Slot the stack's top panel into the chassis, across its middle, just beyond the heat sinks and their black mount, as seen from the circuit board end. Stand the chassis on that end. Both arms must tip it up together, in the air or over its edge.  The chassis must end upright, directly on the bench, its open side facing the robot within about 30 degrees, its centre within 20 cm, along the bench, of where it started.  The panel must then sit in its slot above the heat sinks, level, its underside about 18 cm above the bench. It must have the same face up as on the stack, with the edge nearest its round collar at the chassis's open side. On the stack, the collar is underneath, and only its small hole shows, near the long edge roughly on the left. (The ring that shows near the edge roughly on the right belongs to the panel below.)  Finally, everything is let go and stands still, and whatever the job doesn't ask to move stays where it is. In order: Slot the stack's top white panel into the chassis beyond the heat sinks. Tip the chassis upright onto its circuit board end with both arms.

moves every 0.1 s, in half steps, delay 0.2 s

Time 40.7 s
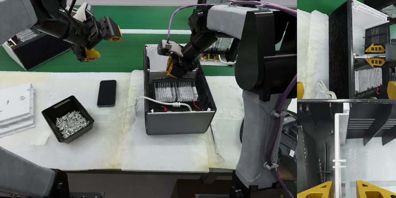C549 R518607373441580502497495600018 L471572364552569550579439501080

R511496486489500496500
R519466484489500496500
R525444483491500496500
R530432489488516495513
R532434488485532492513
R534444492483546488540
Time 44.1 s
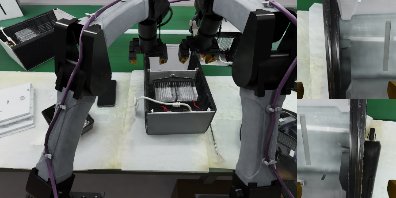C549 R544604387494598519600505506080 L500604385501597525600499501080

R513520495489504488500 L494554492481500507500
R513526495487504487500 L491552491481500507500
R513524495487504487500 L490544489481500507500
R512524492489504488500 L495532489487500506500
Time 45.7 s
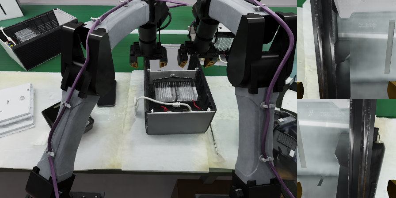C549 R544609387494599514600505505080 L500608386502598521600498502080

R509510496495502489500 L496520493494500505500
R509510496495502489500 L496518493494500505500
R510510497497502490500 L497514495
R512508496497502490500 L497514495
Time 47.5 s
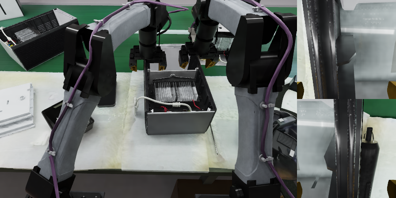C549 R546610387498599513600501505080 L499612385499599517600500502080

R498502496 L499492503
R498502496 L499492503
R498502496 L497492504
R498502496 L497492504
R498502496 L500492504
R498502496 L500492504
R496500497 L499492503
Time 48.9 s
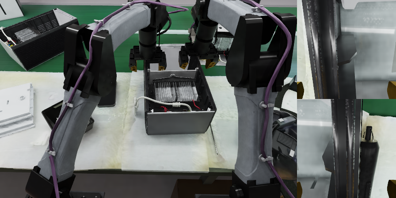C549 R546611387499599512600500504071 L499612384499599516600501502070

R503496501501500502460 L495492503504500500460
R503496501501500502469 L497488504504500500470
R508496503502500499477 L498488505504500500477
R508496503502500499477 L497488504504500500477
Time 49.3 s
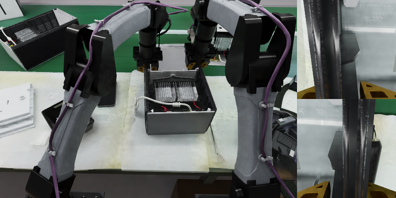C549 R545611386499599512600501504024 L499612384499599515600501502024

R508496503502500499477 L498488505504500500477
R510486497506500499490 L497480499509500500490
R511476495513500498490 L498472492513500500490
R511478495513500498490 L496474491512500501490
R511478495511500499490 L493474495510500502490
R511478495506500499490 L492474497508500503490
R509478496506498499490 L492474497508500503490
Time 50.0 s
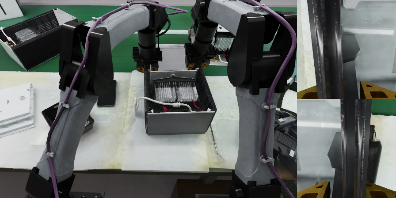C549 R545611386499599514600501503024 L499612384500598517600499502024

R509478496 L492474497508500503490
R509478496 L491474496508500503490
R509478496 L492474497508500503490
R509478496 L492474497506500504490
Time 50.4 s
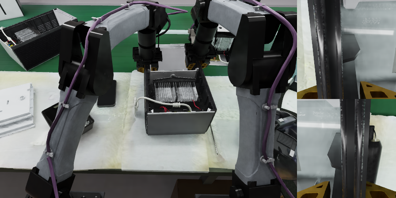C549 R545611386499599515600501503024 L499612384500598518600499502024

R509478496 L491474496506500504490
R506478495 L491474496506502504490
R506478495 L492474497506502504490
R506480495 L492474497506500504490
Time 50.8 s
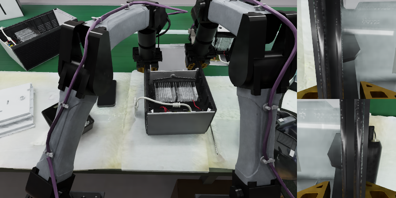C549 R545611386498599516600501503024 L499612384500598518600499502024

R506480495 L491474496506500504490
R506478495 L491472496506502504490
R506480495 L491474496506502504490
R506480495 L492474497506502504490
R506480495 L491474496506500504490
R506480495 L492472497506500504490
R506478495 L492474497506502504490
R506480495 L492472497506502504490
R506480495 L492474497506500504490
R506480495 L492472497506500504490
R504480496 L492474497506500504490
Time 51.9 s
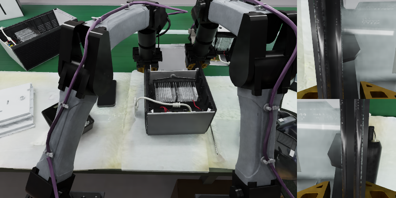C549 R545611386499599516600501503024 L499612384500598518600499502024

R504480496 L492474497506500504490
R504480496 L492474497506500504490
R505480497 L492472497506500504490
R504480496 L492472497506500504490
R504480496 L492474497506500504490
R504480496 L492474497506500504490
R504474496 L495470498506500504490
R504468496 L495466498506500504490
R504468496 L495466498506500504490
R504470498 L496466500506500504490
R504470498 L494466501506500504490
R502470499 L494466501506500504490
R503470501 L492466502507500501490
R501470502 L493468504507500501490
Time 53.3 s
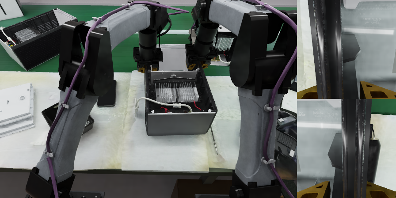C549 R546611386499599515600501503024 L500612383500598518600500502024

R501470502 L491468504507500501490
R501470502 L493468504507502501490
R501470502 L493468504507502501490
R501470502 L495468503507502501490
R501470502 L495468503507502501490
R501470502 L493468504507502501490
R499472503 L492468502508502503490
R496476504 L490468503506502504490
R493478504 L488470504507502505490
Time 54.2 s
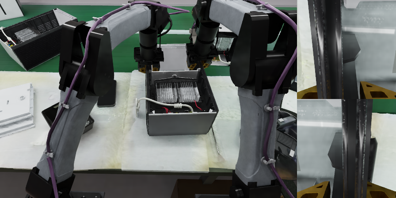C549 R546610385501599515600499503024 L500612383501598518600499502024

R494478505 L488470504507502505490
R493482504 L487470502507502505490
R493482504 L487472502507502505490
R493482504 L486472503507502505490
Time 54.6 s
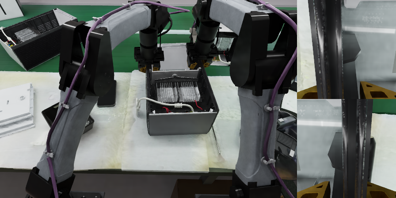C549 R547609385501599515600498503024 L501612383501598518600498503024

R493482504 L486472503507502505490
R493482504 L486472503507502505490
R493482504 L487472502507502505490
R493482504 L487472502507502505490
R493484504 L487472502505502506490
R492486502 L487474500505502506490
R492490502 L487476500505502506490
R493494499 L486480498503504505490
R493494499 L485480496503504505490
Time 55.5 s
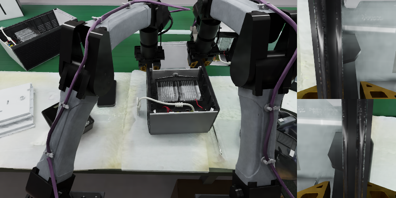C549 R547608386501599516600498503024 L501610384502598519600498503024

R491494500 L487480496503504505490
R491494500 L487480496503504505490
R493494499 L487480496503504505490
R491494500 L487480497503504505490
R491494500 L487480496503504505490
R491494500 L487480497503504505490
R491494500 L487480497503504505490
R491494500 L487482496503504505490
R487464505515498504490 L480450501517504507490
R483434511530500505490 L474418506530504507490
R476406528541500506490 L466392526542504508490
R469396549549502504490 L457380544549504509490
R464406576554502504490 L451388572549504509490
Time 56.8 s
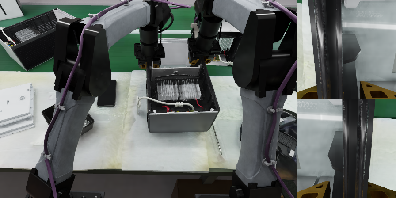C549 R547603385501598521600498503024 L501605383502596526600498502024

R461416596554504504490 L448402589549504509490
R462420611557504503490 L448406605552504510490
R461412623562504503490 L448398614558504509490
R454414635565502505490 L440398626561502510490
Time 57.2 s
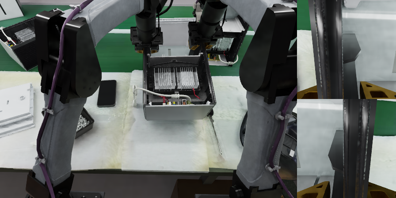C549 R545588390501592538600498502024 L499591389502590544600498500024

R449420647568502506490 L434400636562502511490
R450448628555500508490 L438426612549498513490
R451454634555500508490 L439432618549498513490
R456454643556502505490 L443434627551500512490
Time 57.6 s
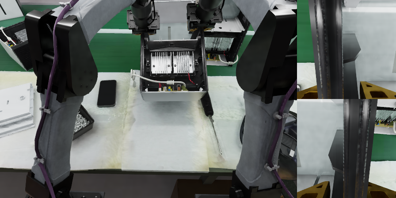C549 R542575399503582557600497500024 L496579401505578562600496497024

R457452638558504504490 L446434624553500511490
R458448631565504505490 L447430616557500511490
R465452598563504504490 L453436584555500511490
R469458576560502503490 L458444559552498510490
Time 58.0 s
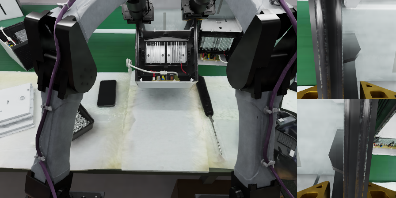C549 R539571409502574567600498500024 L492574411504569572600497497024

R472456546558502504490 L461442529549498509490
R477426525564502506490 L464414509555498508490
R477422516567502504490 L465410497557498507490
R479436515565502505490 L467424497555496508490
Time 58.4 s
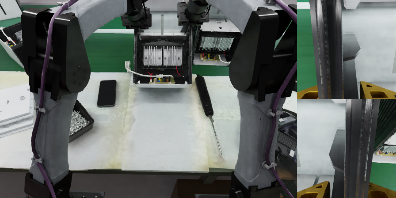C549 R537577411502569572600498500025 L491579414504563578600498496024

R482456509563502504490 L470444490552496510490
R484474504559502506490 L472462485549496509490
R483490493554502504490 L470480475543496510490
R481508485548502503490 L469498466537496511490
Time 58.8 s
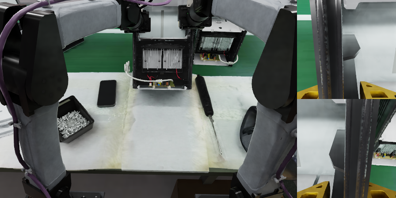C549 R536573403502559581600497500025 L490575406505551586600498496024

R481516494541502502490 L469508473528496511490
R481528485537502502490 L469520464524496512490
R480540474534502501490 L468532454521496514490
R482546469530502501490 L469540448517496516490
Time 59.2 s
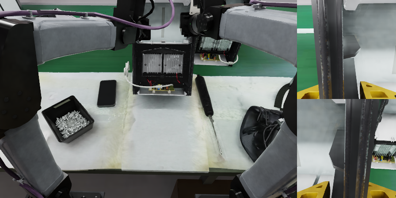C549 R536571394502546589600497500025 L490572397505536593600499495024

R483554462527502500490 L470548441515496517490
R482564455525502501490 L471552434513494518490
R483568457522502500490 L473558437510494520490
R486572454525502501490 L475562432513494521490
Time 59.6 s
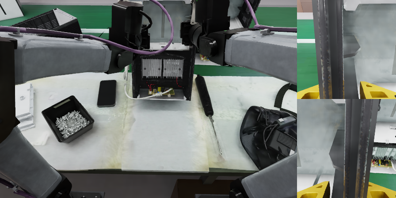C549 R536570384502532595600497499025 L490571387505521598600499495024

R485574447529500499490 L477564427519494520490
R486576449529500499490 L477566429519494520490
R487576457527502500490 L479568437514496520490
R488578468521502501490 L482568451508496521490
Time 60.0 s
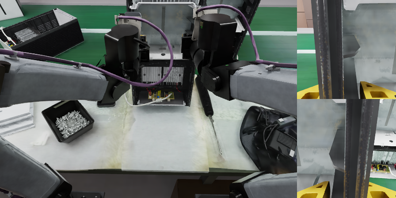C549 R535570373501515599600496500025 L489571376504504600600499496024

R490578471519502502490 L483568457506498521490
R495578476514504502490 L489568461505498522490
R499578476512506501490 L494568465504500521490
R501578479510506502490 L495568469504500521490
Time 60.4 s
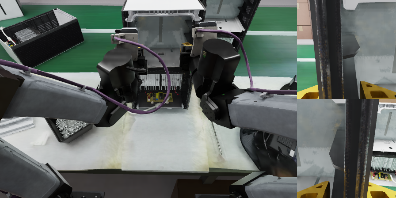C549 R533572365499500600600495501025 L487573367502491600600499498024

R501576479510506502490 L498566470502502521490
R503574483505506502490 L501564475499502521490
R505570484503506501490 L501562479495502521490
R508568489498508501490 L500560487492502520490
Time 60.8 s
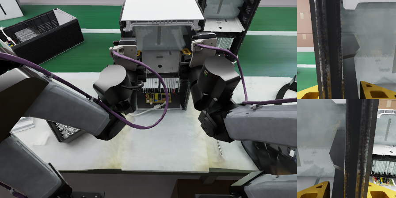C549 R532574362497491600600495502025 L486574363500482598600500500024

R508566494496508500490 L500560491488502520490
R507566496493508499532 L499562494486502521532
R507566496493508499532 L499562494486502521532
R507566496492506502526 L501560493487502518526
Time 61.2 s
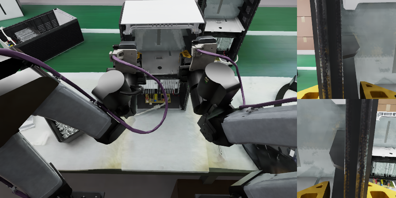C549 R532574360497488599600495502027 L486575362500480598600500500027

R507564496493506508500 L507524496496504506500
R506562495493506513500 L507516496498504505500
R506564495494506514500 L507516496498506505500
R508558471482506513516 L507512474485504505516
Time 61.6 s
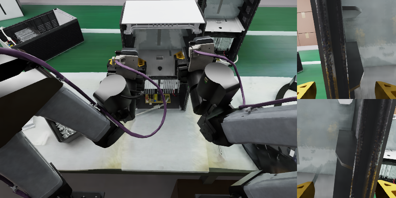C549 R532574361497488599599489502055 L485580361500485599600507501055

R508554449471508513516 L506508450471504505516
R509550428460508514508 L507504429462504505508
R512562427450512512500 L502502423458504501500
R510590439438514506500 L499518427453500504500
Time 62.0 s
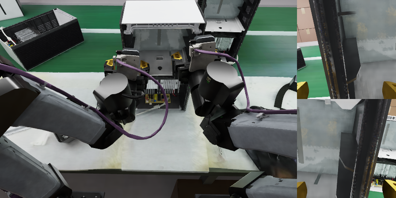C549 R531570355496490599599489503070 L485579357499492600599510501070

R507600447434516502500 L502522434449500506500
R507604470445516501500 L504520455462500501500
R507600474451518500500 L499518458466498499500
R507592479456520502500 L497520459469496500500
